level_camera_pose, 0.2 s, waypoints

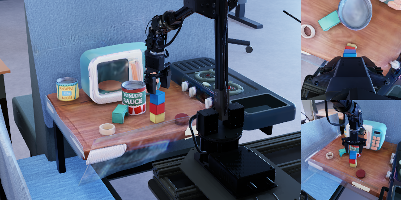R 20 533 1301, 0 100 0, 66 0 75, 48. Camera 638, 0 40 91, 100 0 0
R505633575500600500566500575048

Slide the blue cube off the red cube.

R505633575499600500566501575048
